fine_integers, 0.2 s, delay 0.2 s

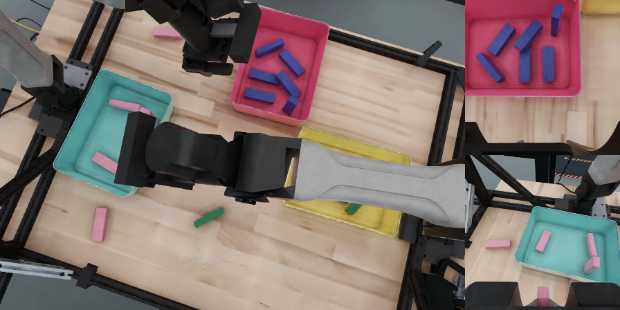R -89 137 176, -12 76 -64, 99 17 1, 12. L 154 139 120, 8 -40 -91, -100 -5 -6, 53. Camera -119 1 710, 16 5 -99, 31 -95 0
-8883,13707,17635,-15268,-18199,-7280,1167,15372,13898,11961,20641,-19805,4936,5314

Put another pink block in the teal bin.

-5711,21108,16473,-15111,-16355,-8612,0,18217,21296,11719,21468,-19296,4812,5357
